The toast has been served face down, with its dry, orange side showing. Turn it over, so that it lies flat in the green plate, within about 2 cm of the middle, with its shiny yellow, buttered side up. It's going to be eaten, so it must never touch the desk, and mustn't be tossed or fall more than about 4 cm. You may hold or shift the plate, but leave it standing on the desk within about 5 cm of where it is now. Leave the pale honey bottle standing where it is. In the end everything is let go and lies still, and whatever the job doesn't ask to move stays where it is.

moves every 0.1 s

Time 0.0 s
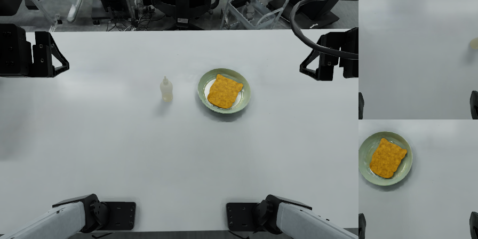C567 R573564301500587549600500501098 L436564303499588547600501501098

R493512505496503501500 L511505501502498496460
R486525510492506502500 L522510501504496491460
R481536515489509503500 L530514501505494487465
R487530513491510502500 L525506501506495488486
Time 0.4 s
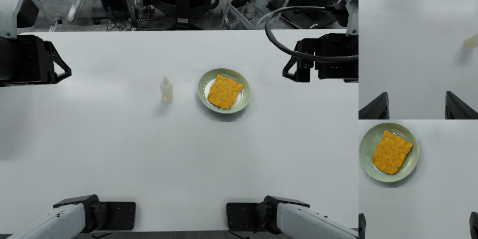C567 R567572303499591541600502500098 L441569302503588548600495504049

R490528514492512502500 L526503504508493487492
R488527514492514502500 L529505506509493486500
R484533516490514502500 L536509505509493484500
R487529513491512502500 L527504505508494486500
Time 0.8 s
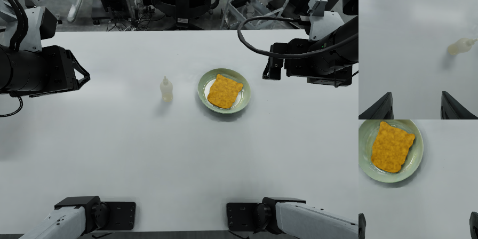C567 R562581307500595531599503490098 L450573302510585553598484508045

R488530512491512502500 L526502507509492486500
R487530512491513502500 L528503508509492485500
R482535514489513502500 L535508507508492484500
R486530511490511502500 L525503507507493487500
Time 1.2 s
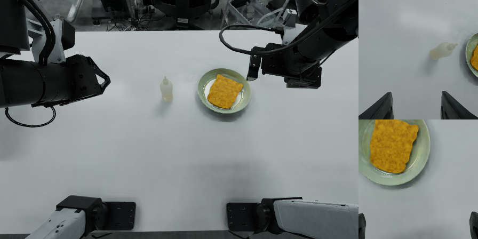C567 R557591312501598521598503481098 L459577302518580557595470512045

R486530510490512501500 L524501508508491486500
R486529510490512501500 L524502509509490486500
R481534512489513502500 L531506507509491484500
R485527511491510502500 L522502507508492487500
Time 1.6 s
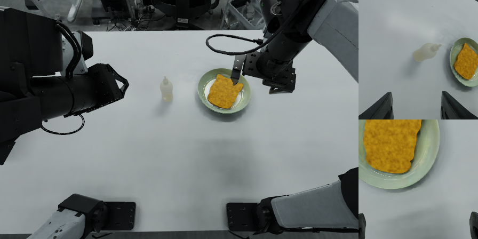C567 R552602315502600508596501471098 L468582303524575562590458515045

R485525512492511502500 L521500509509490487500
R482523514492511503500 L524500510510490486500
R478528516490512503500 L530504509510490484500
R481524511491510503500 L521500509509491487500
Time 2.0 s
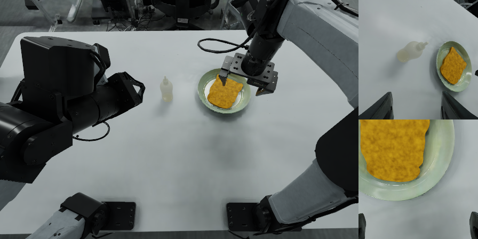C567 R547611320501600500593499463098 L477586303529569567584448517045

R482527508491509503500 L522498511510489485500
R483525507492509503500 L524497511511489485500
R482526509492508502500 L527501509510490484500
R484523507493507502500 L519498509509490486500
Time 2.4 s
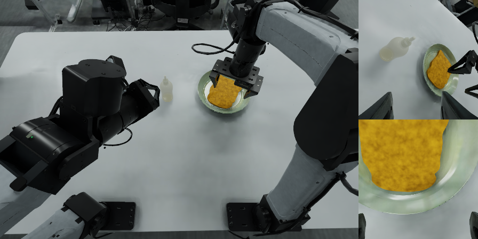C567 R542620323499600493590498456098 L485590304532561572576438519045

R487520504495505502500 L516495511509490487500
R490515502497504501500 L515495511508491488500
R491513502498503501500 L515498509507493490500
R492514501497502501500 L512499508506493491500
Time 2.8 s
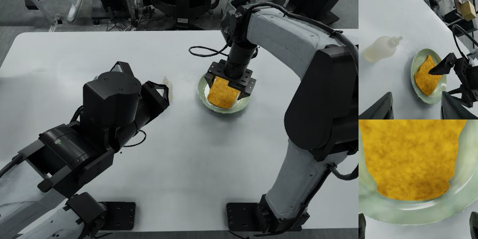C567 R540625325497600492589499454098 L490592305534554577569430519045

R493514499496502500500 L510498506505494492500
R494513497496502500500 L508497506505494493500
R494512497496501500500 L508497505504495494500
R494511497496501500500 L507499505504496495500
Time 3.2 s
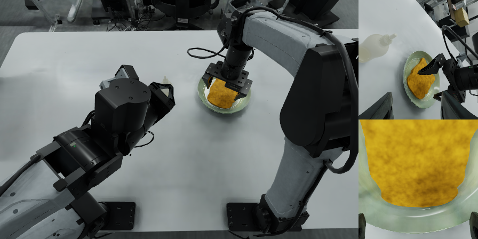C567 R539627326497600492588499453098 L493592306534550580564425519045

R495513496495501500500 L507500504503496495500
R496511495495501500500 L505500503503496496500
R496508495496501500500 L503499503502497497500
R497504494496501500500 L501498503502498498500
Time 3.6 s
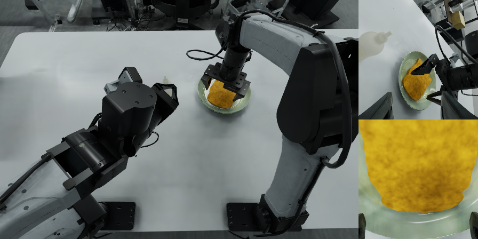C567 R538630327497600492588499453098 L495592306534547581561423519045

R497504494496501500500 L499498502
R497503493496501500500 L499499502
R498503493496501500500
R498503493496501500500
R498504493496501500500
R498503493496501500500
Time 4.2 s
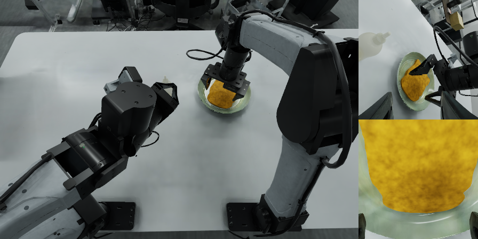C567 R538630327497600492588499453098 L495592307534547582560423519045

R498503493496501500500
R498503492496501500500
R498503492496501500500
R498503492496500500500
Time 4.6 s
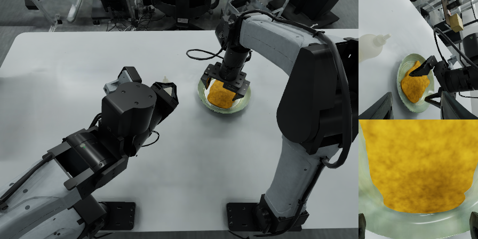C567 R538630327497600492588499452098 L495592307534546582560422519045

R498504492495500500500
R498503492495500500500
R500511493495501500500
R502516494495502500500
R503521495495503499500
R503519493495502499500
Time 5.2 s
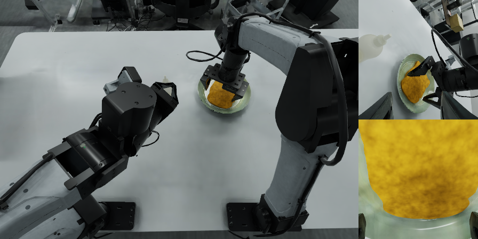C567 R538632328496600492588499452098 L494592307533546582560422519045

R502517494495502500500
R503514496496502500500
R504514497496502500500
R504514495495502499500
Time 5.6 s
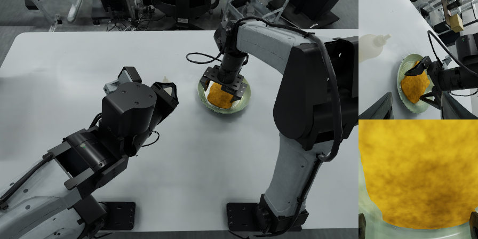C567 R538635329496600493588500452098 L494592307533546582560422519045

R505514495495502499500
R505514495495501499500
R505513496495501499500
R505511495495501499500
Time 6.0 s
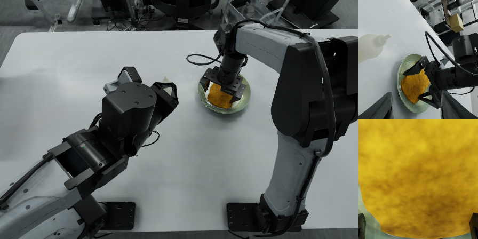C567 R538637329496600492587499451098 L494592307533546582560422519045

R505509494495501500500
R504506494496501500500
R504505494496501500500
R503505494496501500500
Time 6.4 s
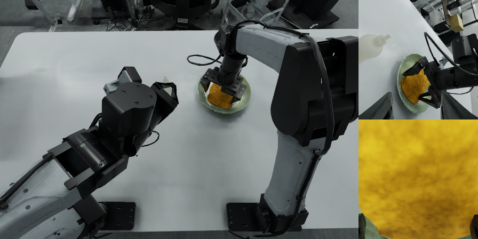C567 R538638329496600492587499451098 L494592307533546582560422519045

R503505493496501500500
R503505494496501500500
R503505493496501500500
R503505493496501500500
R503505493496501500500
R503505493496500499500
R503505493496500500500
R503505493496500500500
R503504490496501499500
R504502488496500499500
R504501487496500499500
R503501489496500500500
R503501492
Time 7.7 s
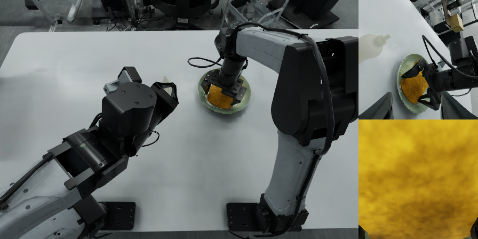C567 R539639328496599490587498451098 L494592307533546582560422519045

R503501494
R503503494
R503503494
R503503494
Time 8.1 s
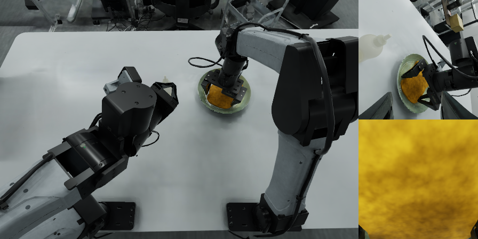C567 R539639328496599490587499450098 L494592307533546582560422519045

R503503494
R503503494
R503502494
R503502494
R503502494
R503502494
R503502494
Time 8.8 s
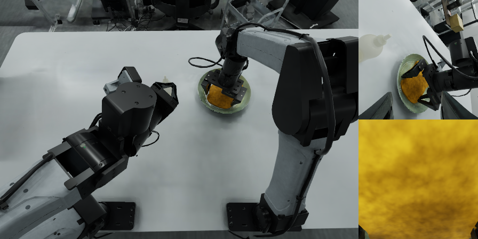C567 R539639328495599490587499450098 L494592307533546582560422519045

R503502494
R503502494
R502502494
R502502494
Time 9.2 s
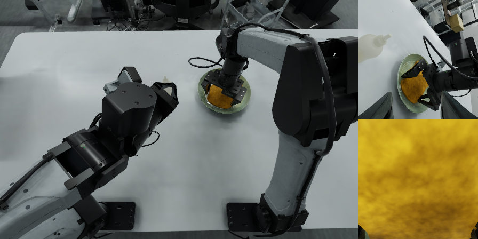C567 R539639328495599490587499450098 L494592307533546582560422519045

R502501496498500498479
R501501497498500498479
R502501497498500498488
R502501498498500498491
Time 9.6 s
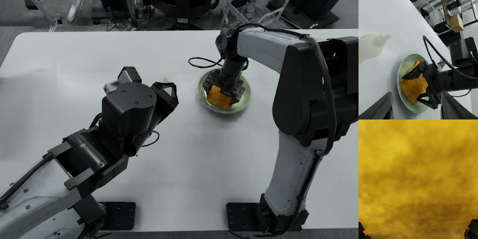C567 R539640328495599490587500450086 L494592307533546582560422519045

R502500498498500498491
R502501498498500498491
R502488498498500498490 L514507500503497494500
R503475499498500498490 L527513501505495489500
R503474499 L525511502505495489500
R501463504500498499490 L526503507508491484500
